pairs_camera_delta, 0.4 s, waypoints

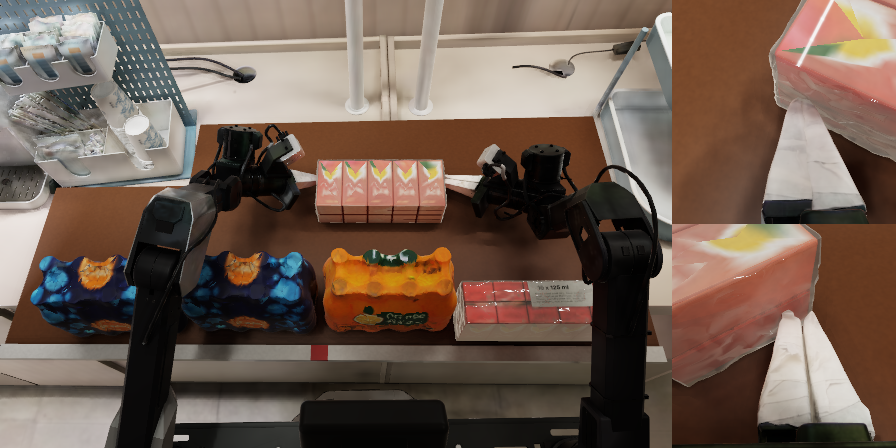R 223 -87 994, -77 -24 59, 54 -75 39, 0. L -46 -90 1003, 78 -7 63, 43 79 -44, 0. Camera 908, -6 -47 -88

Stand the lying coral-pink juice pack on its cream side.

R: position x=+8 y=-13 z=-34 rotation rx=+6.6 ry=-5.5 rz=+0.7 | L: position x=+75 y=-10 z=-39 rotation rx=+4.5 ry=+8.1 rz=+4.8
